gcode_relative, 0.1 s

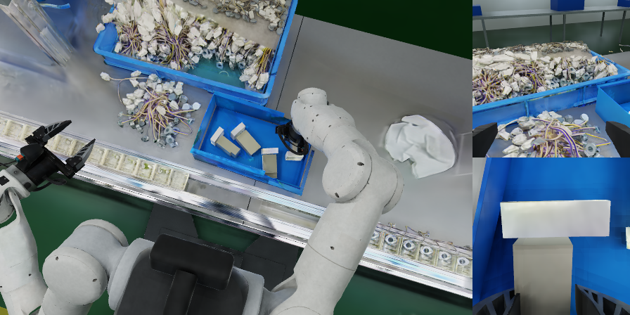R 483 -147 38, 0 0 -100, -24 97 0, 32. L 254 406 262, 89 -37 -28, -38 -92 -1, 80. Camera 100 -56 1114, 24 7 -97, 28 -96 1

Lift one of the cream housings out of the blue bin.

T1 G91 G1 X1.3 Y0.1 Z3.3 A0.0 B-0.2 C0.0 S18.8
